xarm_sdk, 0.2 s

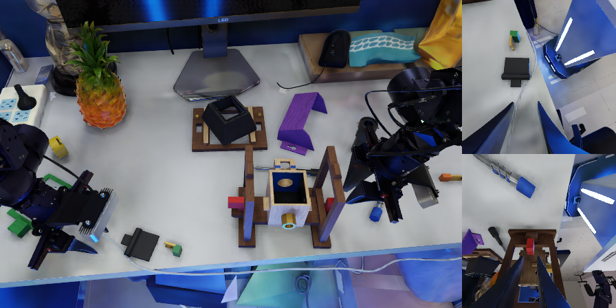R 323 -279 91, 9 38 -92, -97 26 1, 21. L 374 143 36, -25 -45 -86, -88 48 0, 37. Camera 71 -12 607, 59 -15 -80, -25 -97 0
right.set_servo_cartesian([322.7, -278.9, 91.3, 179.3, 22.9, -105.4])
right.set_gripper_position(207)
left.set_servo_cartesian([373.5, 143.2, 36.4, -179.8, -30.9, -119.0])
left.set_gripper_position(353)

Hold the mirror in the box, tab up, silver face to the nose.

right.set_servo_cartesian([322.6, -278.8, 91.0, 179.3, 22.9, -105.4])
right.set_gripper_position(197)
left.set_servo_cartesian([374.5, 135.1, 39.5, -180.8, -36.6, -119.2])
left.set_gripper_position(347)
